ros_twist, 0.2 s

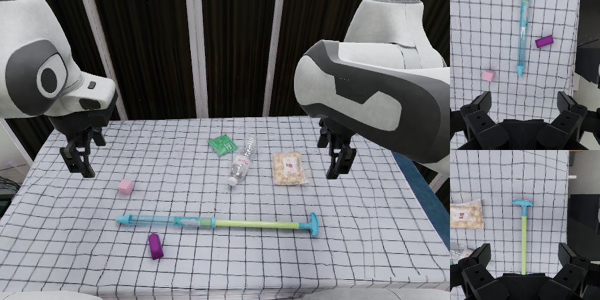R 336 -257 309, 3 2 -100, -100 3 -3, 85. L 340 251 317, 5 0 -100, -100 -3 -5, 85. Camera -89 -33 759, 71 0 -70, -1 -100 -1

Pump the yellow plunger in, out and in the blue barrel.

right_twist: {linear: {x: 0.013, y: 0.009, z: -0.060}, angular: {x: 0.00, y: 0.00, z: 0.00}}
right_gripper: {position: 0.085}
left_twist: {linear: {x: 0.006, y: -0.041, z: -0.052}, angular: {x: 0.00, y: 0.00, z: 0.00}}
left_gripper: {position: 0.085}
